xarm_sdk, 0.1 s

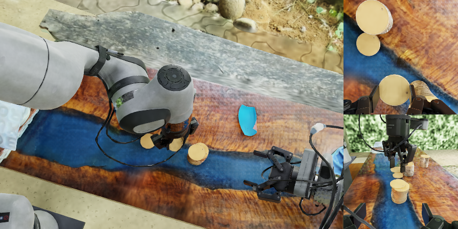R 341 -245 122, 12 94 -31, 99 -13 0, 89. L 364 -23 90, -3 -3 -100, 67 -75 0, 51. Camera 59 -101 978, 40 12 -91, 28 -96 0
right.set_servo_cartesian([341.0, -245.1, 122.1, -179.8, -71.7, 82.5])
right.set_gripper_position(844)
left.set_servo_cartesian([363.6, -23.0, 89.9, -179.8, 2.5, 41.8])
left.set_gripper_position(481)

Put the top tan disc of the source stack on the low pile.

right.set_gripper_position(850)
left.set_servo_cartesian([359.1, 28.9, 92.8, -179.9, 0.3, 22.8])
left.set_gripper_position(377)
